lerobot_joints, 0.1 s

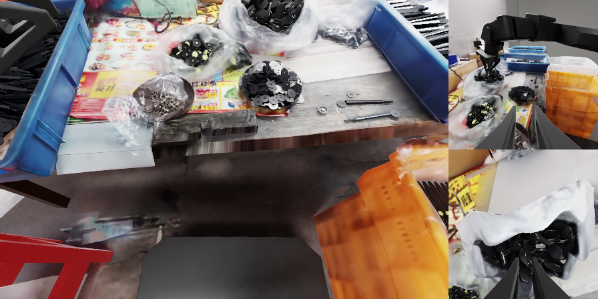R joints -100 13 94 -77 -111 -77 59, 691 -69 112, 36 -4 -93, -24 -97 -5, 15. L joints 76 -86 -80 118 84 -40 5, 427 207 190, 30 -95 1, -95 -30 0, 21. Torso joints 200. Base. Camera 216 26 292, 50 1 -87, 1 -100 0
{"right_j1.pos": -100.2, "right_j2.pos": 13.2, "right_j3.pos": 94.2, "right_j4.pos": -77.1, "right_j5.pos": -110.8, "right_j6.pos": -77.1, "right_j7.pos": 58.8, "right_grip.pos": 15, "left_j1.pos": 76.0, "left_j2.pos": -85.7, "left_j3.pos": -80.5, "left_j4.pos": 118.0, "left_j5.pos": 83.8, "left_j6.pos": -40.0, "left_j7.pos": 5.0, "left_grip.pos": 21, "t1.pos": 200.0, "forward.pos": 0.0, "left.pos": 0.0, "turn_left.pos": 0.0}

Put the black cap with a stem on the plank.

{"right_j1.pos": -99.8, "right_j2.pos": 13.0, "right_j3.pos": 94.2, "right_j4.pos": -76.5, "right_j5.pos": -110.7, "right_j6.pos": -76.8, "right_j7.pos": 58.7, "right_grip.pos": 14, "left_j1.pos": 76.0, "left_j2.pos": -85.7, "left_j3.pos": -80.5, "left_j4.pos": 118.0, "left_j5.pos": 83.8, "left_j6.pos": -40.0, "left_j7.pos": 5.0, "left_grip.pos": 22, "t1.pos": 200.0, "forward.pos": 0.0, "left.pos": 0.0, "turn_left.pos": 0.0}
